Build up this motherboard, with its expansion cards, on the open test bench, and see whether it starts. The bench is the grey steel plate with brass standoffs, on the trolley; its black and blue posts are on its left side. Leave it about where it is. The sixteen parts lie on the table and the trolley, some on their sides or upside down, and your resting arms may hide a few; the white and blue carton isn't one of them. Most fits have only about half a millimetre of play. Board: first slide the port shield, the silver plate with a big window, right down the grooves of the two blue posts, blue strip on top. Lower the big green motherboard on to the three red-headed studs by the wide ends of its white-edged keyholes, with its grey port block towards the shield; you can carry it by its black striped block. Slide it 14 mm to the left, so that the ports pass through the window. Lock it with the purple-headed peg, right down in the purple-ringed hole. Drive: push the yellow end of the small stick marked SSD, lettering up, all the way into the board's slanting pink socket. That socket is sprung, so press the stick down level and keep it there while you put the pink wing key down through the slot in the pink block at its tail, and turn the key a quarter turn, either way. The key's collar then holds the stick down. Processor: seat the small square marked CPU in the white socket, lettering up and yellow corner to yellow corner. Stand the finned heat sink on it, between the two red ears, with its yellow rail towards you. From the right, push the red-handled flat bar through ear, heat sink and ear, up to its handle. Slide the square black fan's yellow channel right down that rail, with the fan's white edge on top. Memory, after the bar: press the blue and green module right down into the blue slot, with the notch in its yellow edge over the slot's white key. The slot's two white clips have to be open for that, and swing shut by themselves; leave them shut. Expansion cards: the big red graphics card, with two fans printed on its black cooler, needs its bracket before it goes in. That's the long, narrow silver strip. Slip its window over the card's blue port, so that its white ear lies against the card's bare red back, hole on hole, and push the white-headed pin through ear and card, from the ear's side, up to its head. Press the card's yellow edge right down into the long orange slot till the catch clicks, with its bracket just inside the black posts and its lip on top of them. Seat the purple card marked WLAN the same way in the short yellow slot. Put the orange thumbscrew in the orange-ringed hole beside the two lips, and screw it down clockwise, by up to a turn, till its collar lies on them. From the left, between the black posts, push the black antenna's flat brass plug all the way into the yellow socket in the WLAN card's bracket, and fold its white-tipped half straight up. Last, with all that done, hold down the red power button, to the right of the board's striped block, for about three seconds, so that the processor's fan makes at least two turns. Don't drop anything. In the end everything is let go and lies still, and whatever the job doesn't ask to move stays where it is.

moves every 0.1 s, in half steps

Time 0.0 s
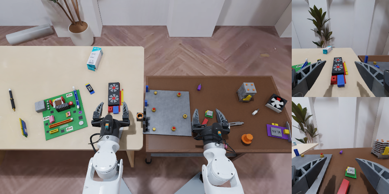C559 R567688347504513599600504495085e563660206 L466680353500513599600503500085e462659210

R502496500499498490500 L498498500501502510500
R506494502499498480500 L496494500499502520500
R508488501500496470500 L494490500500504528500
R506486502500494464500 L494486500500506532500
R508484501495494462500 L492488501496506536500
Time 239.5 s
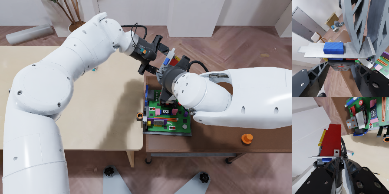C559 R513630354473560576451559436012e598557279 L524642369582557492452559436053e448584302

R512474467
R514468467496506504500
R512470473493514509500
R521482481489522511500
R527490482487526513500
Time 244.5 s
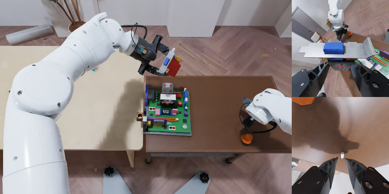C559 R623694347539587531437501577026e624594265 L524642369582557491452559436053e448584302

R504512506502506500500
R502512506502506502500
R500512506
R500506506
R496500502
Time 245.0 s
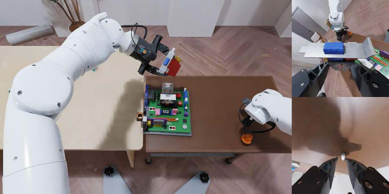C559 R624696348540586531439500580026e623596267 L524642369582557491452559436053e448584302

R496498502
R494498502
R494498502
R494498502
R496498502
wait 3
R504510504
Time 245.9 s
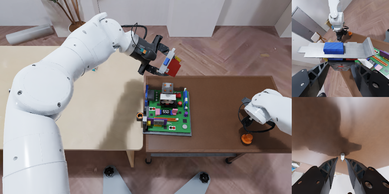C559 R624696348539587531439499579026e623596267 L524642369582557491452559436053e448584302

R509520507
R510524505
R510520503
R508518501
R508516501
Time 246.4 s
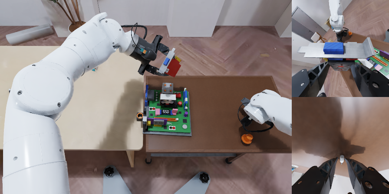C559 R625700350539587531439499579026e621598269 L524642369582557491452559436053e448584302

R506514502
R508512501
R508514501
R506512500
R504508498500502498473
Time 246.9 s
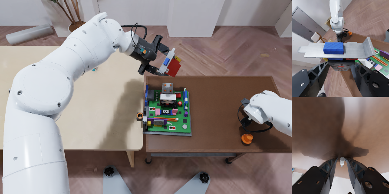C559 R626702351539587531439499579026e620599270 L524642369582557491452559436053e448584302

R502504498500502498473
R502502498498500500486
R502502498500500500491
R504502498500502500491
R502502498500500500491
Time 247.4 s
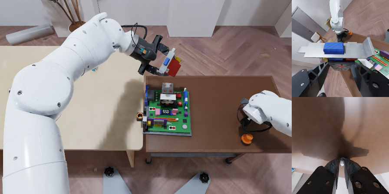C559 R626703351540586531440499580010e620599270 L524642369582557491452559436053e448584302

hold
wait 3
R502480498
R500460498
R496450506496490502491
R493450513494480504491
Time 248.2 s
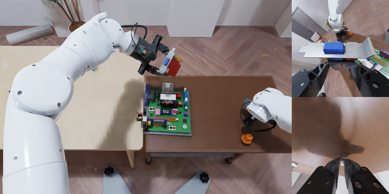C559 R625698349537588529435502576010e622596267 L524642369582557491452559436053e448584302

R487450509492472507491
R474448508490468507491
R464442506492466507491
R454440507495466508491
R446436504495466508491
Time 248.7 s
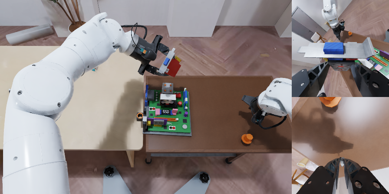C559 R617687348522593529415504553010e626590262 L524642369582557491452559436053e448584302

R438432504494464506491
R428428505496464506491
R424428505499464508491e507488487
R418426503499464508491e505490490
R416428502499464508491
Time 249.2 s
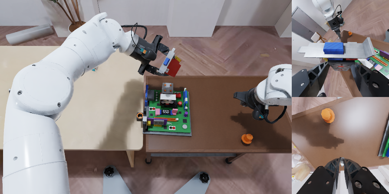C559 R598672346507596527403500522010e627586260 L524642369582557491452559436053e448584302

R408428502501464508491
R406424504503464510491
R402424503503462510491
R402426505505462508491
R400428505505462508491
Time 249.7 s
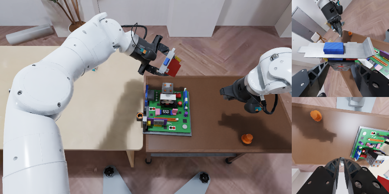C559 R574656345490596526401493489010e625581262 L524642369582557491452559436053e448584302

R402430503505462508491
R406434504507464510491
R408436504509464509491
R420444505509466507491
R428452507509468507491
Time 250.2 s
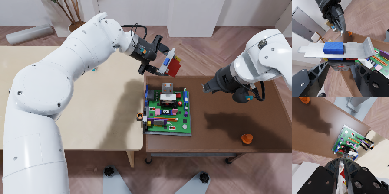C559 R552642344474593524411486458010e621577268 L524642369582557491452559436053e448584302

R446468506506478506491
R450466507508476503491
R441460510511470507491e473458516
R460470509508480505491
R467474512508480505491
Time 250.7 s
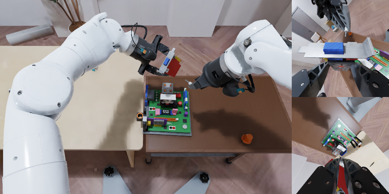C559 R539636345464590522423484438010e616570271 L524642369582557491452559436053e448584302

R461474513511474507491e483486513
R466484508506480506491e481478509
R477486510508480503491
R475482516512478505491
R479488511508484505491
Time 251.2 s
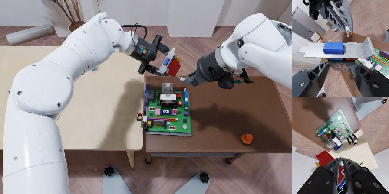C559 R532633347455587520438485423010e613569273 L524642369582557491452559436053e448584302

R483496509502492504491e478470505
R485496511e474462506
R491490515
R487490515504498500491
R485490513
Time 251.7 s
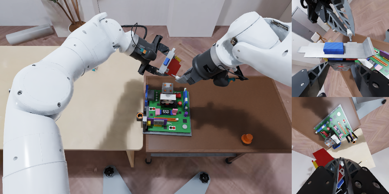C559 R529633349453586519440485421010e608564275 L524642369582557491452559436053e448584302

R485492513e476472506
R489496509e478468501
R500492506
R500490504
R498490504
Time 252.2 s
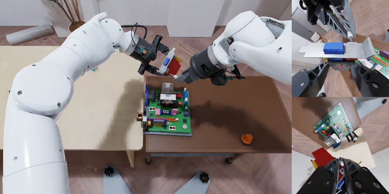C559 R528634350453586519440485421010e605561276 L524642369582557491452559436053e448584302

R496490504
R496490504
R498492502
R498494502
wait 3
R498496504502498502491
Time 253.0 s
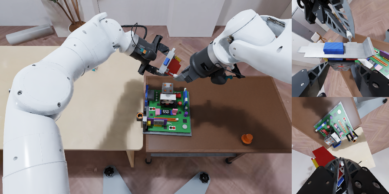C559 R527632351453586520441485421010e605561276 L524642369582557491452559436053e448584302

R494494506
R498498504
hold
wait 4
R498504500500500502491
R498506500
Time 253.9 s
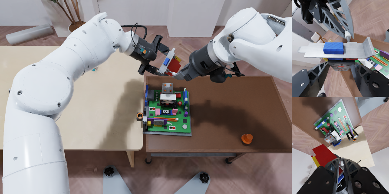C559 R526631352451585521441486420010e605561276 L524642369582557491452559436053e448584302

R496506500
R496504502e488486501
R496504502e484482501
R498500506
R496498506
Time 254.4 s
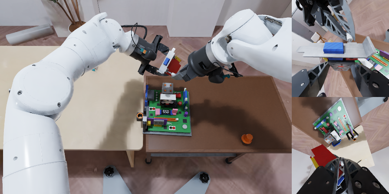C559 R526633352451585520441485420010e603559277 L524642369582557492452559436053e448584302

R494498504
R494498506
R492498507e484486503
R494498504e486488501
R496496504 L504498498
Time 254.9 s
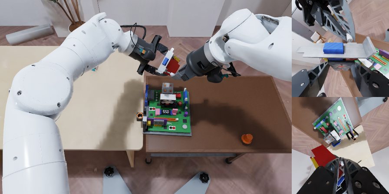C559 R525633352452585519441485421010e601558277 L523642369581558492452559435053e447584302

R496494504 L504498498
R496494504 L504496498
R496494504 L504496500
R496494504 L504498498
R498494504 L504498500
R496494504 L504498498
R496494502 L504498498
R498496502 L504498498
R498496502
R498496502
R498496502
R498496502
R498496502
R498494500500502498491
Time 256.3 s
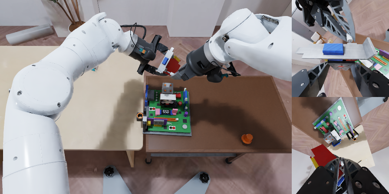C559 R525633353452585520441485421010e600557277 L523642369581557492452559435053e447584302

R500492498498502494490
R502492498
R502494498
R502496498
R500496498e496488494
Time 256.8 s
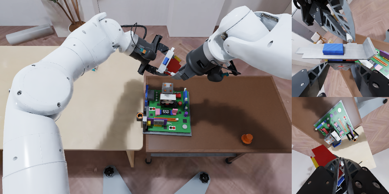C559 R525633352454587519440486421010e600556277 L524641369582557492452559436053e447584302

Re494488494
hold
hold
hold
hold
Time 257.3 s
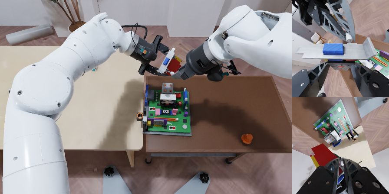C559 R525632352454586519440486421010e599555277 L524642369582557491452559436053e448584302

L496500502
L496500502
hold
hold
hold
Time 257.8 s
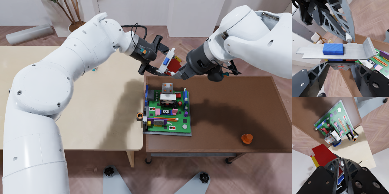C559 R525632352454587519440486421010e599555277 L524642369582557491452559436053e448584302

hold
hold
R502498498
R504498498502502502491
R502498500
R502498500
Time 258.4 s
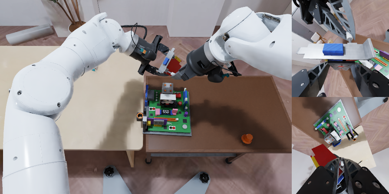C559 R525632352453586520440486421010e599555276 L524642369582557491452559436053e448584302

Re490488499
R500498502e488486499
R500500504
R498500504
R496502502
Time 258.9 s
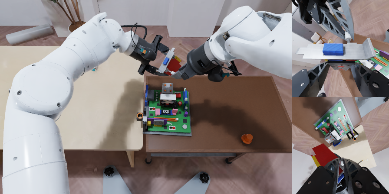C559 R525631352453586521440486421010e598553276 L524642369582557491452559436053e448584302

R496504502
R496504502
R496504502
R494504502e484490503
R494504504e482490503
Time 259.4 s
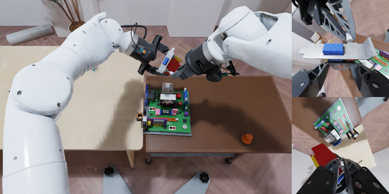C559 R524632353453586520440486421010e597553276 L524642369582557491452559436053e447584302

hold
hold
hold
hold
hold
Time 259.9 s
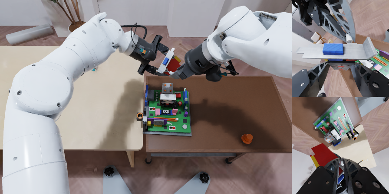C559 R524632353453586520440486422010e596552277 L524642369582557491452559436053e447584302

hold
hold
hold
hold
R496500502
R492502505
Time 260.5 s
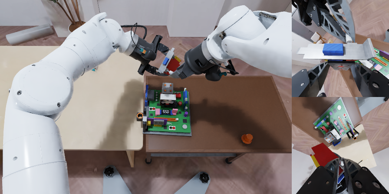C559 R524632353453586521440486422010e595552277 L524642369582557491452559436053e447584302

R490504507
R490504507
R490504505
R492504505
R492504505
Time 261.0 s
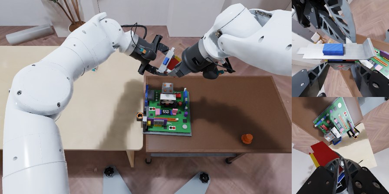C559 R522632355454586521440487421010e594552278 L524641369582557492452560436053e447584302

R494504504
R496504502
R498504500
R498504500
R498504500
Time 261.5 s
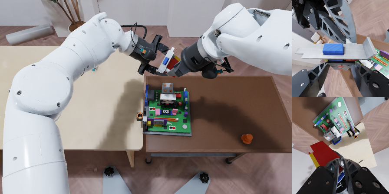C559 R521632355453586521440486421010e593552278 L524641369582557492452559436053e447584302

R498504500
hold
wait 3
R500500500500500500514
R500498500500500500509
R508484495500500500506
